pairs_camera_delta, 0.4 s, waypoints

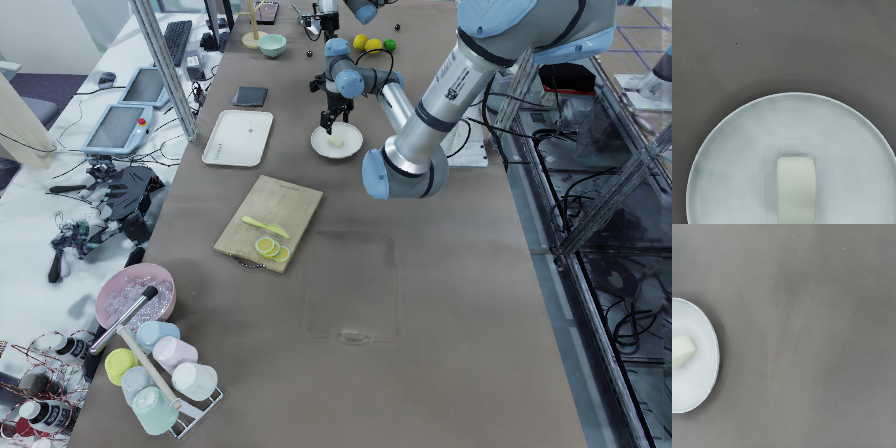R -13 -639 1491, 8 83 56, -20 -53 82, 87. L 5 -355 1398, 1 58 81, 67 -60 43, 88. Camera 1014, 0 -58 -81

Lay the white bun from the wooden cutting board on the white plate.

R: position x=+0 y=+0 z=+0 rotation rx=-0.3 ry=+0.0 rz=-0.1 grip=+1 | L: position x=+3 y=-9 z=-20 rotation rx=-0.3 ry=+0.0 rz=-0.2 grip=-1
